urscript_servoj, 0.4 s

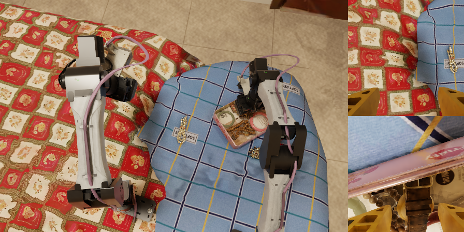R joints 18 141 120 -66 0 -16, 460 -80 33, 3 1 -100, 55 -83 1, 47. L joints 24 80 103 -86 12 22, 271 311 322, 48 -2 -88, -2 -100 1, 58. Camera -68 33 1070, 37 13 -92, 32 -95 0
servoj([0.3115, 2.4652, 2.0899, -1.1601, -0.0032, -0.2728]) # right
rq_move(128) # right
servoj([0.4138, 1.3983, 1.7932, -1.5088, 0.2081, 0.3789]) # left
rq_move(98) # left

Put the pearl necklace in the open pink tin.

servoj([0.3583, 2.4149, 2.2194, -1.3482, -0.0111, -0.1732]) # right
rq_move(129) # right
rq_move(99) # left
